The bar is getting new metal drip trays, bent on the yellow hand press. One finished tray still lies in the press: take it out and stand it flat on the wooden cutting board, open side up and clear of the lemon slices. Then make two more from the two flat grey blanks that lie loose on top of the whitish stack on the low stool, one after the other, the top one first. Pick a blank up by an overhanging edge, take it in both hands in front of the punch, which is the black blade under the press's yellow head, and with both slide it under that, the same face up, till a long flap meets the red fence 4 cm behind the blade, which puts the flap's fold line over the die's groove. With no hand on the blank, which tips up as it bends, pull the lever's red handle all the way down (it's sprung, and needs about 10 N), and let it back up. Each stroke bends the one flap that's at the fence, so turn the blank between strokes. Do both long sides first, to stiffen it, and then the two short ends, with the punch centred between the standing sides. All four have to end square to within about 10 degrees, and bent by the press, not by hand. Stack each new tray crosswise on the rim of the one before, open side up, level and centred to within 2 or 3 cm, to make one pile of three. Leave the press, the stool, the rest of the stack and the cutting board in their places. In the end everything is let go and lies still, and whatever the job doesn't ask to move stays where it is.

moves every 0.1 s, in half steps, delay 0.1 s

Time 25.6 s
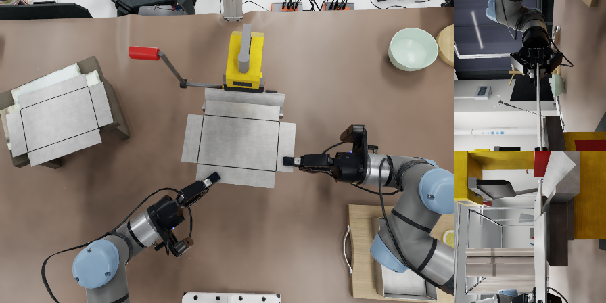C576 R527668283401500511500600500003 L488667276581496559502600504003

R508516570 L506518572
R508514564 L506514566
R507510550 L505510552
R506508538 L504508540
R504504526 L502504526
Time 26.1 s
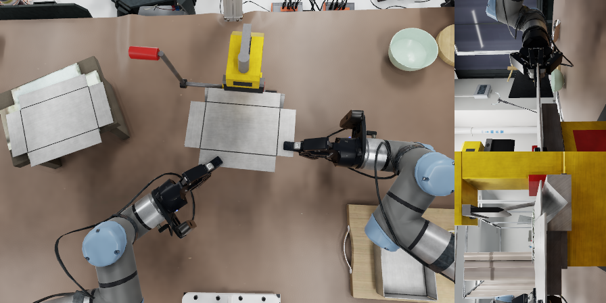C576 R528670292401501512501600499003 L489669285581496559503600503003

R503504516 L501504518
R502502508 L501502510
R502502504 L500502506
L500502504
L498502504
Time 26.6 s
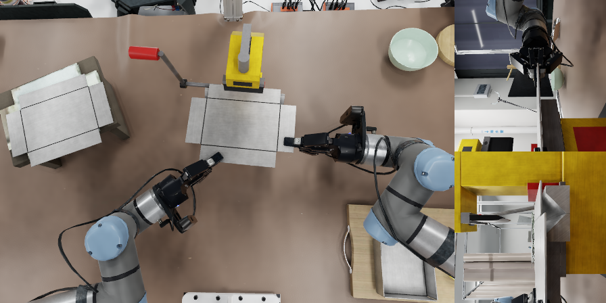C576 R528670295401501512501600499003 L489670288581496559503600503004

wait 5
R500500502500500500529 L498500502500500500529
R498500502500500500529 L500500502500500500529
R516498499500500500529 L483500489500500498529
R534496496500500500529 L467502478500500498529
R558488490494496500522 L440496462508504504518
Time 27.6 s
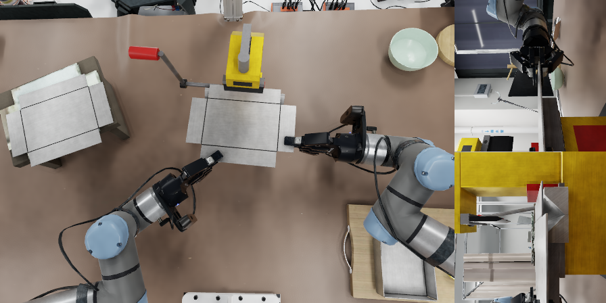C576 R529671295401501512501600499018 L489670288581495559503600504021

R575480487488492501506 L419488451517508509500
R571470488468480498500 L406464470542518527524
R564460490448470497500 L397440492567528544524
R542452495425458489500 L396408528598540562524
R524448501407448482500 L395386557621550577524
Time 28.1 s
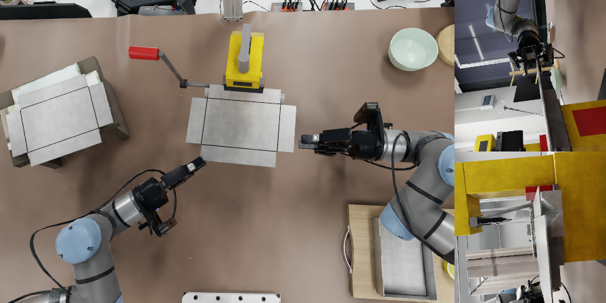C576 R538667294400503505502599488032 L477666285585495553494598519038

R509446509398446466500 L394372573636556586512
R499448514397444454500 L393370581642560589500
R493452522404450440500 L393370583642560591500
R492456527411456427500 L393372583642560589500
R488462535423464415500 L393370585642560589500
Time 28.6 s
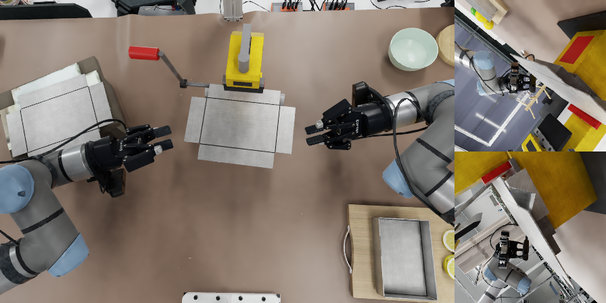C576 R540660295405514473527578444032 L462648296596508527473554579056

R484466539430472404500 L391368587642560589500
R483470545441484395500 L395374593631558584500
R479474551451494389500 L400378596619558579500
R477478557465508386500 L415402611580550559500
R479482551476512395500 L428426627543542543500
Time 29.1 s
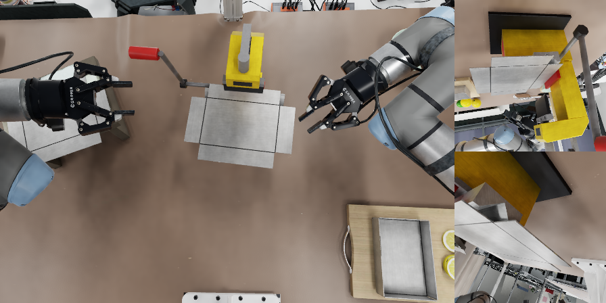C576 R537655300425543450564531430032 L446629311591538514494479598056

R479486547487518413500 L452452599518528527500
R477490550497530416500 L472478602487518511500
R473492556507540415500 L490496601466510500500
R468498564515558413500 L513514587462506496500
R464500570521570413500 L535526574466504496500
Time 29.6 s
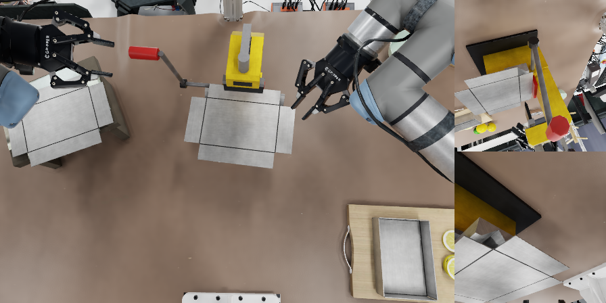C576 R534653307448570452562492422032 L440623327587549504511472595056

R458504573527586422500 L557536545478502497500
R456508573532596432500 L575544521488500499500
R458510569535598448500 L576544505494500500482
R460512563536596460500 L572542498498500500482
R467508546529576476500 L552530495498500500482
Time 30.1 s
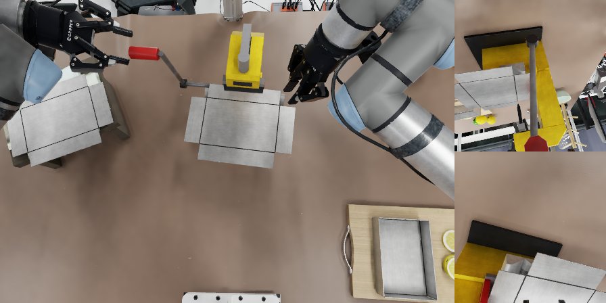C576 R529655319469594485513488402032 L448628335588548498511483598056

R474506532521556487500 L534522494
R483504517512534493500 L520514495500502500494
R489504509506518498500 L512508495
R492504502504508500500 L508506496
R494502498 L506504496
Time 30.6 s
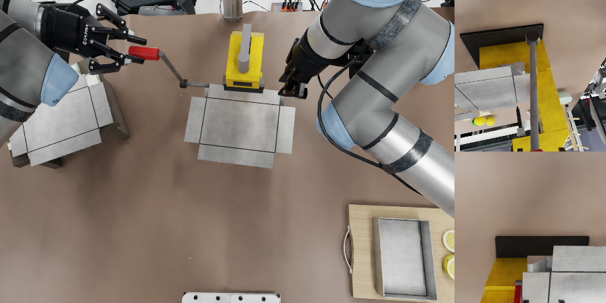C576 R527655323473596500489497401032 L452630334588548498512483598038

R494502496 L504504496
R496502496
R496502496
R498502496
hold
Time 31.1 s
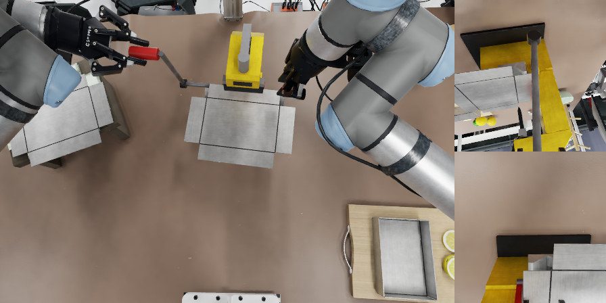C576 R526656323473596501488498401032 L453631334588548498512483598038

hold
hold
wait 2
L495504478512498501492
L493508458526498500492
L487524423548494505492
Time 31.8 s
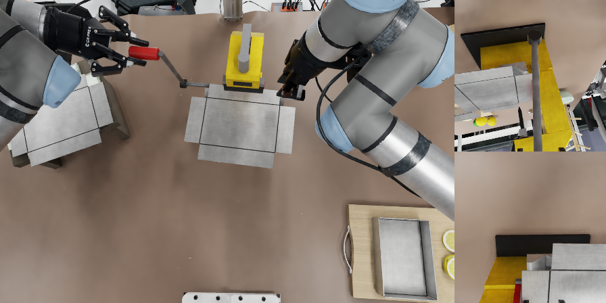C576 R526656323472596501489498401032 L452631333588548498512481598038

L485538393569492510490
L485548387575490515500
L483554389575488519500
L482554405565486522500
L485552421557484521500
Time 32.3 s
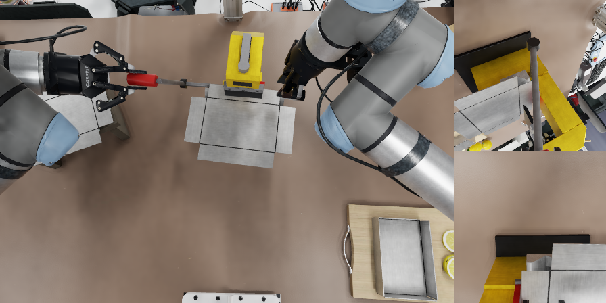C576 R526656323473596501489497401032 L451636320585549518509452587029

L485558427557480523500
L486566429559476522500
L485584425569472522500
L485600419578466523500
L485614421583466519500
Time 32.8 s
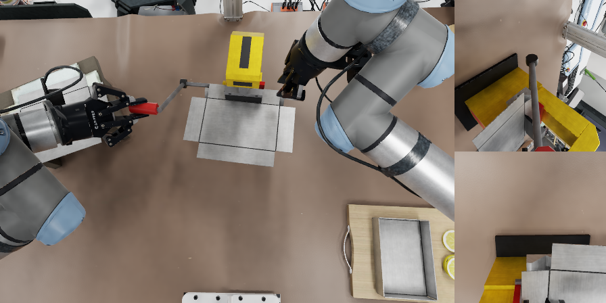C576 R526656323473596501489497401032 L449646308575546547506424565029

L485622425585466515500
L486626435585470507500
L489628445582476501500
L489622457572484498500
L490612467564488496500
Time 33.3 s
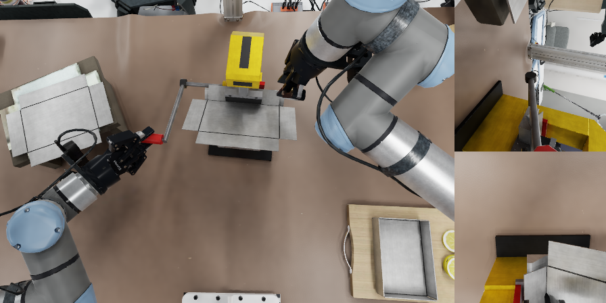C576 R526656323473596501489497401032 L448662299565525572503405531029

L491588477548494497500
L493566484534496498500
L493536490516498501500
L494514494504498502500
L494476500480500503500
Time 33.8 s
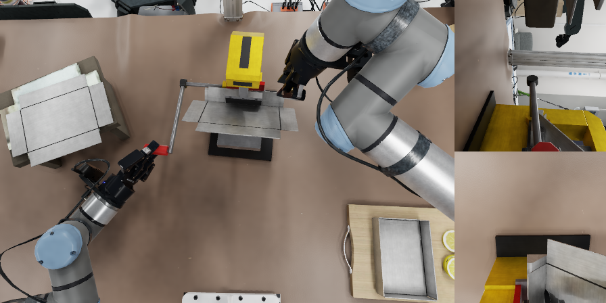C576 R526656323473596501489497401032 L448674296563505578500400507029

L494444504462502506500
L497394520432510506500
L498354536410516504500
L500334558392530499500
L499326576381538491500
